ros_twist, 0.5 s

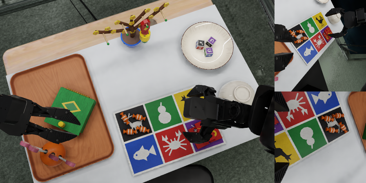R 298 -111 60, 13 39 -91, 99 -16 7, 108. L 240 202 207, -12 -70 -71, -95 29 -13, 25. Camera 150 39 877, 26 0 -96, -1 -100 0

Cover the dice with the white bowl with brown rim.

right_twist: {linear: {x: 0.040, y: -0.120, z: -0.001}, angular: {x: -0.28, y: 0.06, z: 0.15}}
right_gripper: {position: 0.107}
left_twist: {linear: {x: 0.000, y: 0.000, z: 0.000}, angular: {x: 0.00, y: 0.00, z: 0.00}}
left_gripper: {position: 0.025}
